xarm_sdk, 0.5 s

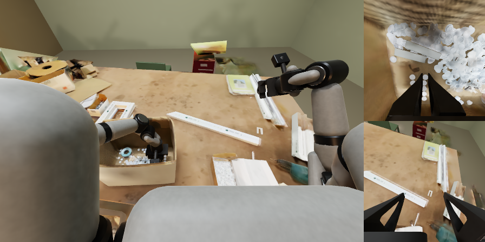R 553 -309 345, 75 -13 -65, 2 -98 21, 89. L 400 173 15, -20 0 -98, -5 100 0, 11. Base. Camera 62 58 659, 70 0 -72, 0 -100 0
right.set_servo_cartesian([552.8, -309.4, 344.7, 162.2, -47.0, 14.2])
right.set_gripper_position(842)
left.set_servo_cartesian([400.3, 172.7, 15.3, 179.7, -11.3, -177.3])
left.set_gripper_position(107)
base.move(0.0, 0.0, 0.0)

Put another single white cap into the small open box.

right.set_servo_cartesian([552.8, -309.4, 344.5, 162.3, -47.1, 14.2])
left.set_servo_cartesian([397.5, 168.8, 58.0, 180.8, -12.2, -177.3])
left.set_gripper_position(53)
base.move(-0.2, 0.2, 0.0)
